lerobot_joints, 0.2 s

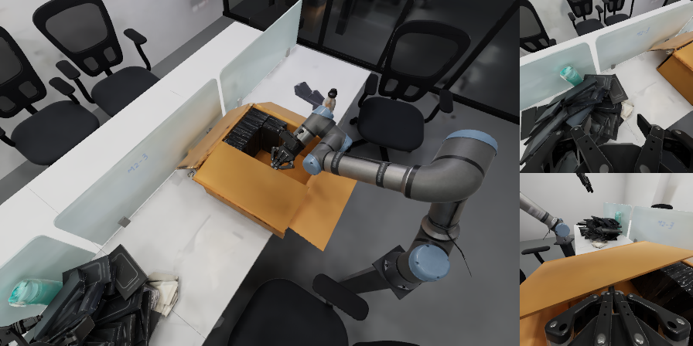R joints -71 -114 -96 -42 146 -70, 587 -177 249, -11 84 -54, 99 13 0, 0. L joints -44 -52 -111 -86 70 43, 369 531 423, 48 -1 -88, -1 -100 0, 88. Camera 172 115 1107, 43 -25 -87, -50 -87 0
{"right_j1.pos": -70.8, "right_j2.pos": -114.1, "right_j3.pos": -96.3, "right_j4.pos": -42.4, "right_j5.pos": 146.0, "right_j6.pos": -69.6, "right_grip.pos": 0, "left_j1.pos": -44.0, "left_j2.pos": -52.0, "left_j3.pos": -111.3, "left_j4.pos": -86.1, "left_j5.pos": 69.6, "left_j6.pos": 42.5, "left_grip.pos": 100}

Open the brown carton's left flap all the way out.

{"right_j1.pos": -70.4, "right_j2.pos": -113.0, "right_j3.pos": -95.4, "right_j4.pos": -43.0, "right_j5.pos": 147.3, "right_j6.pos": -68.1, "right_grip.pos": 0, "left_j1.pos": -44.0, "left_j2.pos": -52.0, "left_j3.pos": -111.3, "left_j4.pos": -86.1, "left_j5.pos": 69.6, "left_j6.pos": 42.5, "left_grip.pos": 100}
